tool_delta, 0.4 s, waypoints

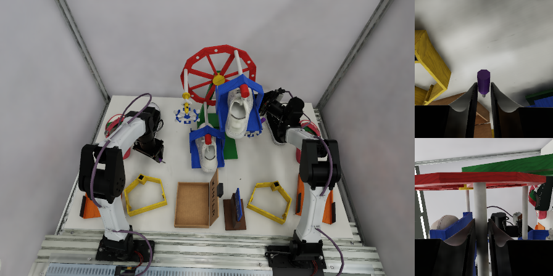R 190 682 675, -77 -11 63, -18 98 -4, 14. L -186 857 481, -5 100 3, 44 -1 90, 14. Camera 931, 2 82 57, 100 -3 0

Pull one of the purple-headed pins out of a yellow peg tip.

R500500500500500500486 L491503534503492494486
